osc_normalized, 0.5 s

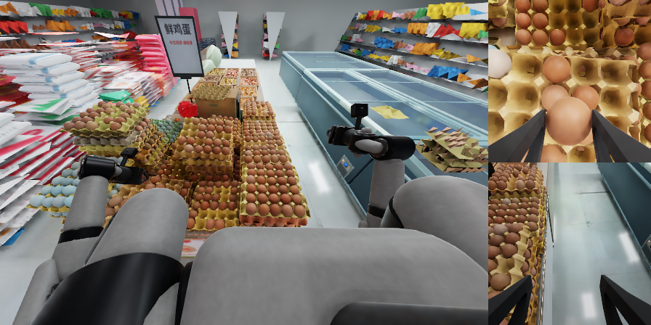R 546 -319 421, 91 -7 -41, -8 -100 0, 60. L 431 511 257, 53 -2 -85, -4 -100 -1, 40. Base. Camera 62 62 738, 70 0 -72, 1 -100 1

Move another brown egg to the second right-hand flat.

[0.000, 0.000, 0.000, 0.000, 0.000, 0.000, -0.33, 0.256, -0.294, 0.215, -0.015, -0.161, -0.041, 0.22, 0.000, 0.000, 0.000]
